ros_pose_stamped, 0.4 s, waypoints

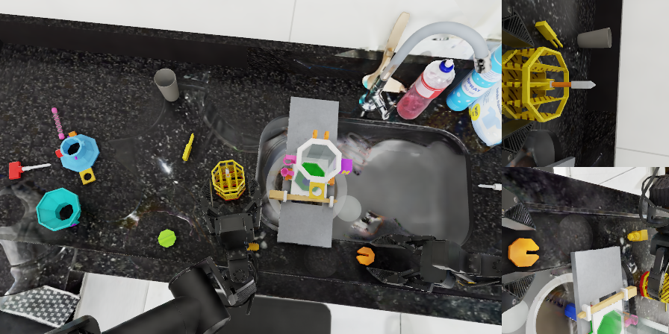R 256 -216 35, 8 70 -70, 99 -11 0, 52. L 399 129 44, 93 24 -28, 25 -97 0, 85. Camera 160 48 884, 31 4 -95, 12 -99 0
right_pose: {position: {x: 0.2558, y: -0.2156, z: 0.0353}, orientation: {x: -0.689, y: -0.615, z: -0.286, w: 0.257}}
right_gripper: {position: 0.0519}
left_pose: {position: {x: 0.3988, y: 0.1292, z: 0.0436}, orientation: {x: -0.792, y: -0.102, z: -0.597, w: 0.076}}
left_gripper: {position: 0.0854}

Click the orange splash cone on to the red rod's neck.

right_pose: {position: {x: 0.2593, y: -0.2007, z: 0.0202}, orientation: {x: -0.690, y: -0.614, z: -0.287, w: 0.255}}
right_gripper: {position: 0.0521}
left_pose: {position: {x: 0.3988, y: 0.1293, z: 0.0436}, orientation: {x: -0.792, y: -0.102, z: -0.596, w: 0.077}}
left_gripper: {position: 0.0861}
